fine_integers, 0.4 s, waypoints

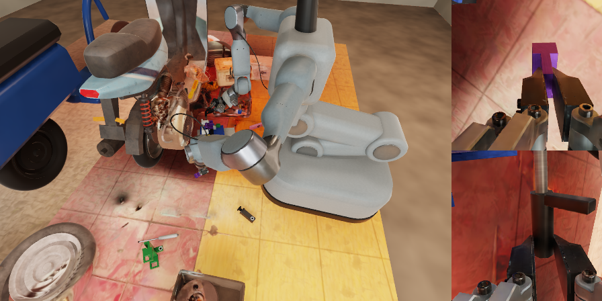R 462 -185 173, 73 21 -65, 61 21 76, 15. L 339 290 208, 17 -26 -95, -61 73 -31, 7. Camera 63 880 1126, 16 -63 -76, -97 -25 0
46173,-18471,17308,14460,19876,8963,1481,33871,29034,20840,-10201,28517,-4761,685

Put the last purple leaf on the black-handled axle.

46190,-18493,17313,14461,19865,8942,0,35811,14248,24794,-7791,28760,-2734,0
